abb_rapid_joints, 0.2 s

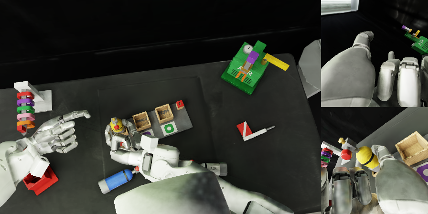R joints 29 -10 36 85 84 -16 6, 458 119 88, 98 19 -1, 19 -98 2, 37, tips -54 -72 200, -52 -119 200, -27 -76 100, -7 -79 93, 14 -82 85. L joints 109 -60 -52 85 19 48 17, 430 202 256, -12 -87 48, 47 -47 -75, 57, tips -52 63 198, -51 130 199, -26 77 98, -6 78 94, 16 80 88. Camera 170 25 1028, 32 -6 -94, -18 -98 0
T_ROB_R: MoveAbsJ [29.1,-9.5,35.8,85.2,84.1,-15.9,6.3], vmax, fine, tool0;
T_ROB_R: g_MoveTo 36.8;
T_ROB_R: Set_thumb [-54.2,-71.8,200.2];
T_ROB_R: Set_index [-51.6,-118.8,199.9];
T_ROB_R: Set_middle [-27.4,-76.1,99.8];
T_ROB_R: Set_ring [-7.0,-78.7,92.6];
T_ROB_R: Set_little [13.9,-82.0,84.6];
T_ROB_L: MoveAbsJ [108.8,-60.3,-52.3,84.6,19.2,48.4,17.4], vmax, fine, tool0;
T_ROB_L: g_MoveTo 57.1;
T_ROB_L: Set_thumb [-51.8,62.6,198.1];
T_ROB_L: Set_index [-51.0,130.2,198.6];
T_ROB_L: Set_middle [-25.8,77.2,98.5];
T_ROB_L: Set_ring [-5.5,78.3,94.0];
T_ROB_L: Set_little [15.9,80.4,88.2];

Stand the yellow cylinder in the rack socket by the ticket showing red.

T_ROB_R: MoveAbsJ [29.0,-9.3,35.6,84.2,83.8,-15.5,5.5], vmax, fine, tool0;
T_ROB_R: g_MoveTo 0.0;
T_ROB_R: Set_thumb [-54.3,-71.7,200.2];
T_ROB_R: Set_index [-51.6,-118.7,199.9];
T_ROB_L: g_MoveTo 58.7;
T_ROB_L: Set_thumb [-51.7,63.0,198.1];
T_ROB_L: Set_index [-51.0,130.1,198.6];
